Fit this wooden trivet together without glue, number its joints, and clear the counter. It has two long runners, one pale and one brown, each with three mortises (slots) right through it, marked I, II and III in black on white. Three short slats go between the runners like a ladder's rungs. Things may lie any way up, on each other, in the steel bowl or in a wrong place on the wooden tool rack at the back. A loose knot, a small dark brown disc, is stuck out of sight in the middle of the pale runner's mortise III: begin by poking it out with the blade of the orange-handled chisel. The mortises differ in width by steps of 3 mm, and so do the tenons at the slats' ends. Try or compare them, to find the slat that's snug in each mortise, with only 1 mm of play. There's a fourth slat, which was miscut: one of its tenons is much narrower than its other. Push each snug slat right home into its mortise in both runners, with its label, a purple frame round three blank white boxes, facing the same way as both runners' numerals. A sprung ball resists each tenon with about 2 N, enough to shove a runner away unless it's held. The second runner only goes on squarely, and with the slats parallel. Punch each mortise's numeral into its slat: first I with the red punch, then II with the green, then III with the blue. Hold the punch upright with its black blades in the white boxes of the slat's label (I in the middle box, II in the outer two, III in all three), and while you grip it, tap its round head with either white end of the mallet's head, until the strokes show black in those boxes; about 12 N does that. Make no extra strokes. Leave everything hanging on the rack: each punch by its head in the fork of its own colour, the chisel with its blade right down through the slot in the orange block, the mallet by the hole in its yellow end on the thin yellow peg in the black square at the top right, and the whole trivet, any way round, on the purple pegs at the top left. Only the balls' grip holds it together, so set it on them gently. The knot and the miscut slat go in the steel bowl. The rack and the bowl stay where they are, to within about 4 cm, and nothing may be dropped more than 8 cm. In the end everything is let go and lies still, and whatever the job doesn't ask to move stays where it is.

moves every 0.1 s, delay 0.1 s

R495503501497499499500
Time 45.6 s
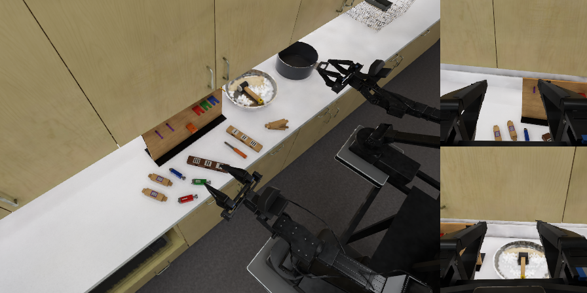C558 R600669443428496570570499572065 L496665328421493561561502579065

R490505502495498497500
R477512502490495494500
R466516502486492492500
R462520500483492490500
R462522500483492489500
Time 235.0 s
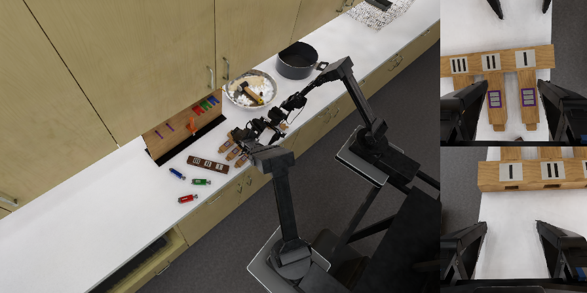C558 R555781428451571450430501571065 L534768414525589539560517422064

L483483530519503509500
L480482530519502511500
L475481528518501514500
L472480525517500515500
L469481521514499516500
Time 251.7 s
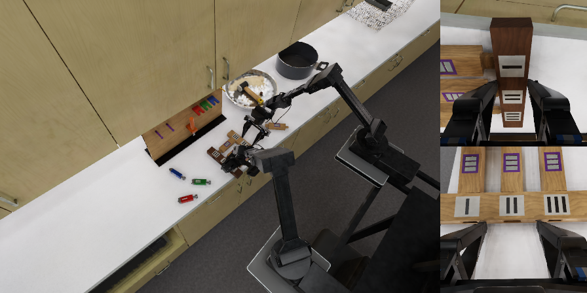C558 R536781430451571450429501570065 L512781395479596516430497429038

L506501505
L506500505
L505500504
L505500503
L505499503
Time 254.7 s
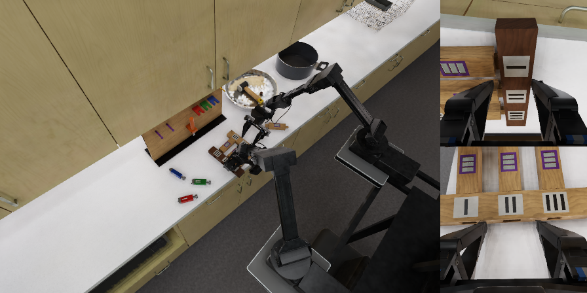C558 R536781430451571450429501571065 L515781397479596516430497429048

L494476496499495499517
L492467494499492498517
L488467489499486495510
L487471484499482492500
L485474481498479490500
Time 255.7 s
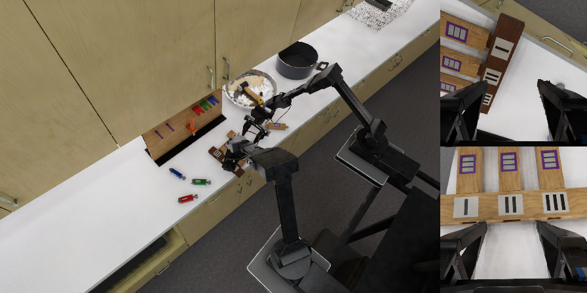C558 R536781430451571450429501571065 L513766388497600505464504407064

L494504494501479486500
L494510494501479485500
L494514494500479484500
L494513495501479484500
L494512496501479485500
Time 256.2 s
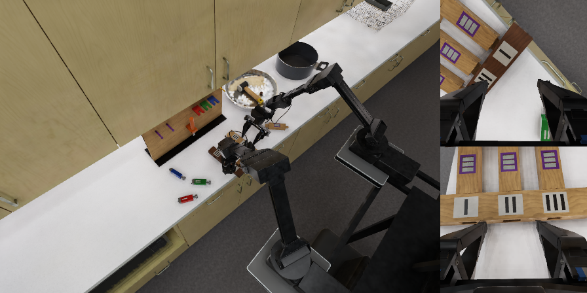C558 R536781430451571450429501571065 L513768387517598509493510401064

L493512498501479485500
L493511500502480485500
L492509500502479484500
L490507502503479484500
L489507502503479484500
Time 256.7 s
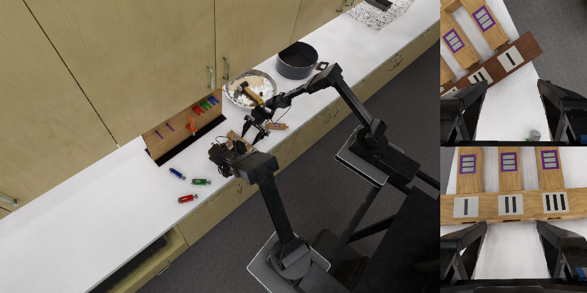C558 R536781430451571450429501571065 L513772387534592518524510403064

L487505504503479485500
L486504504504479485500
L484503506504479485500
L483503505505479485500
L480503505505480485500
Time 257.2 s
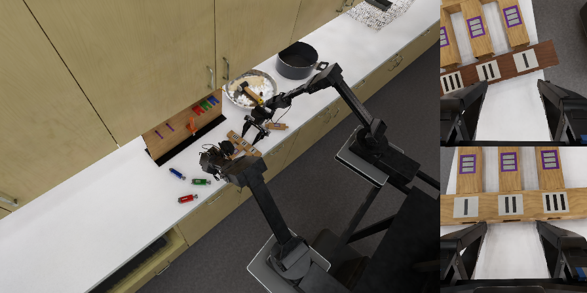C558 R536781430451571450429501571065 L510775390546582534552506415064

L479502506505480486500
L482505505504484490500
L487508503503489493500
L491508502502493496500
L492507501502495497500
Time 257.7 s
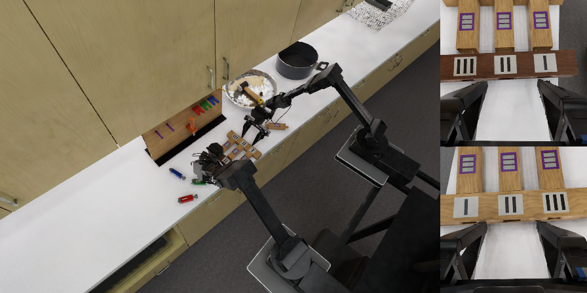C558 R536781430451571450429501571065 L506777393549573548570501428064

L492507500502496498500
L492508499501497499500
L493508498
L493506498
L493503498
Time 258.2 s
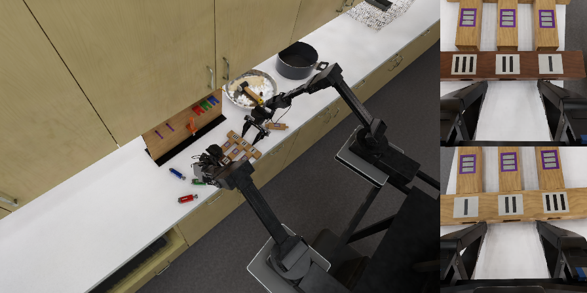C558 R536781430451571450429501571065 L506781394549571550571500430064

L493500498
L493500498
L494499497
L493499497
L494500498
L496500498
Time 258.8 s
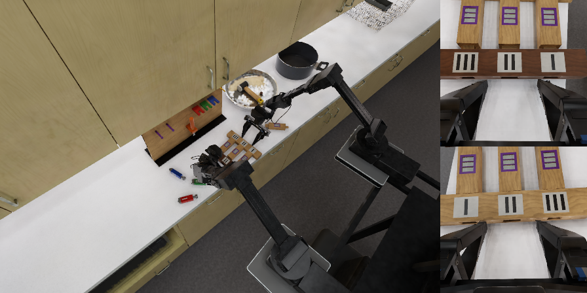C558 R536781430451571450429501571065 L505781394549571551572500431064

hold
hold
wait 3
R500500500500498500500 L501501501
L502502502
R500501500500498500500 L503503504
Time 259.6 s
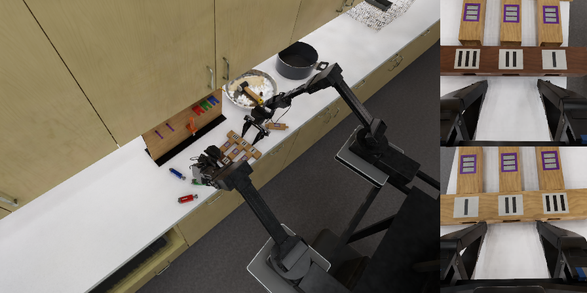C558 R536781430451571449429501570065 L504781394549571551573500431064

R500502501500498500500 L503503505
R501502501 L503502506
L503502505
R499500497 L507502506
R499499496 L510500506
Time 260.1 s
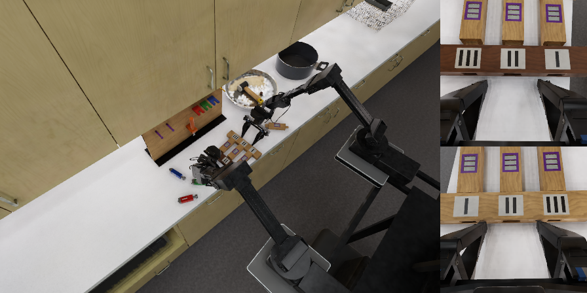C558 R536781430452571449427501569065 L504782395548571552573500432064

R498499493500498500500 L513499507501502500500
R497499490 L514499507
R496499488499497500500 L515499507500503499500
R495498486499497500500 L517499508500503499500
R494498483499496500500 L521499509500504499500
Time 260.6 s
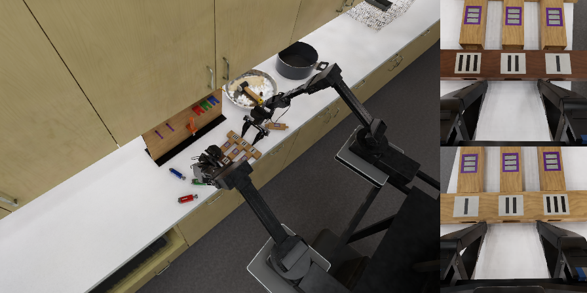C558 R536781430453571449427501569065 L505782396548570552573501431064

R493497481499495501500 L524498510500504499500
R492497479499495501500 L526498512500505498500
R491497477499495501500 L528498513500505498500
R490497474499494501500 L530498514500506498500
R490496472499494501500 L533497516500506498500
R490496471499494501500 L535497516501507498500
R490497471499493501500 L534497516501506498500
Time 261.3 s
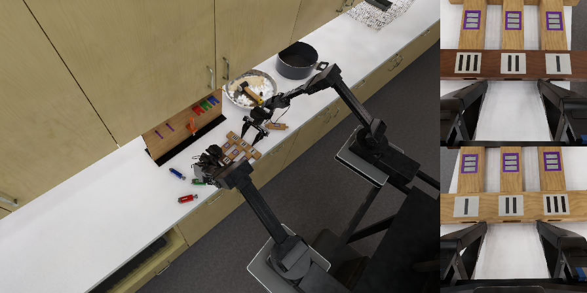C558 R535781429453571448427501568065 L506782396549570552572501431064

R490497472499494501500 L534497516501506498500
R490496472499494501500 L534497516500506498500
R490496472499494501500 L535497516500506498500
R490496472499494501500 L534497516501506498500
R493497479499495501500 L526498512500504499500
R496499486499497501500 L520499509500503499500
R495498486499497501500 L520498510500503499500
R497498490 L515499507500502499500
R499500494500499500500 L510499505500501499500
R499499498 L507500504
R500499499 L506500503500500500500
R501500501 L504500502
R502500503500500500500 L502500500
R504500505 L500500498
R505500508 L498500497499499500500
R506500509 L497501496
R505500508 L497501496
R504500508 L498500497
R503501507 L499500498
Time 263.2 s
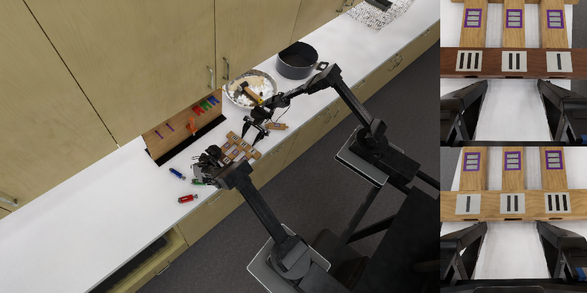C558 R536781429454571447426502567065 L505782396549571552572501431064

R502500507
R502500507
R502500507
R502501506
R501500503
hold
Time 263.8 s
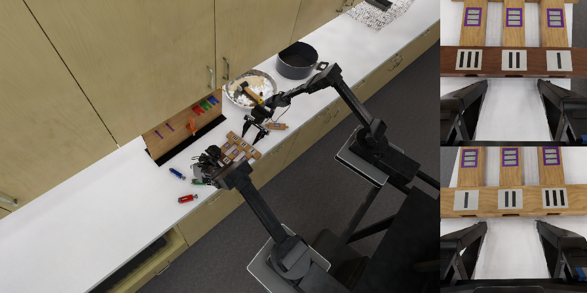C558 R537781431453571448427502568065 L505782396548571551572501431064

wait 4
R503495503 L497493498
R505488506 L495488494
R509479513503499501491 L491478488499501502493
R511472517505498502491 L489471482498502503493
R511475520509495503494 L491474473494504506500
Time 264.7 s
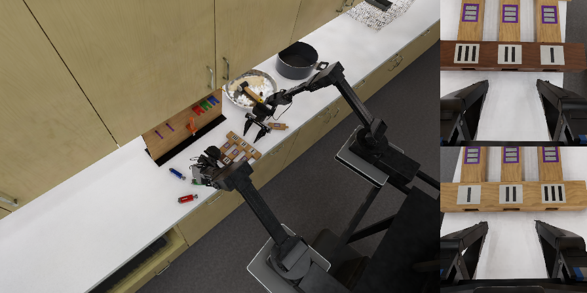C558 R539777434454572449426500567057 L503778391548573549572499431059

R509481520512493504500 L495478466491507509500
R506487515510493503500 L498485471492506508500
R506489516512492503500 L498488470491507510500
R507488521516490504500 L497490465490508512500
R505488517513492503500 L496492473493506509500
